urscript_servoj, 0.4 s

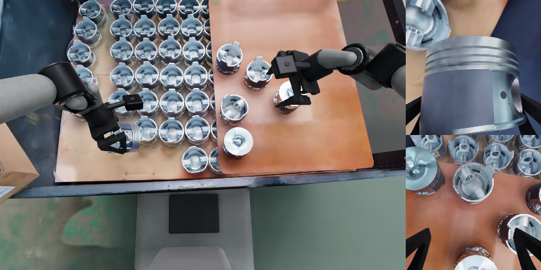R joints -74 59 -86 -78 31 -19 -62, 422 -225 247, -7 54 -84, 98 18 3, 89. L joints -86 41 -108 -87 59 42 -52, 308 196 172, -40 -21 -89, -77 -45 45, 82. Camera 168 -23 810, 23 -2 -97, -2 -100 2
servoj([-1.2900, 1.0292, -1.5085, -1.3627, 0.5430, -0.3309, -1.0897]) # right
rq_move(4) # right
servoj([-1.5052, 0.7201, -1.8770, -1.5262, 1.0247, 0.7343, -0.9029]) # left
rq_move(22) # left

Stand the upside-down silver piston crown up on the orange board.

servoj([-1.2170, 1.0987, -1.5057, -1.4679, 0.7548, -0.4045, -1.0476]) # right
rq_move(0) # right
servoj([-1.4549, 0.8000, -1.7273, -1.5781, 1.0953, 0.4147, -1.0016]) # left
rq_move(63) # left
